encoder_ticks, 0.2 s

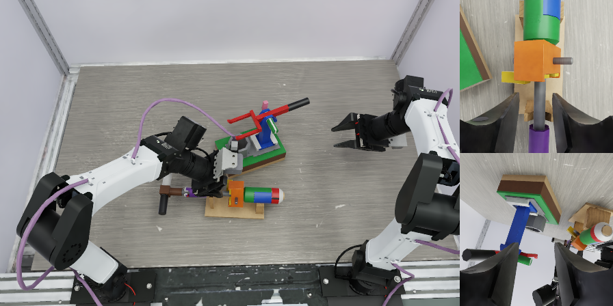R joints -15 94 75 -63 -31 74, 327 -272 160, 24 47 -85, -96 1 -27, 39. L joints -37 88 57 -29 37 47, 224 34 101, -5 -73 -69, -100 7 0, 35. Camera -182 16 959, 51 -1 -86, -3 -100 -1
1876,3116,2904,1326,1695,2886,39,1625,3046,2691,1719,2473,2581,35

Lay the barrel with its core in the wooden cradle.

1876,3116,2904,1326,1695,2886,39,1662,2999,2728,1622,2502,2632,35
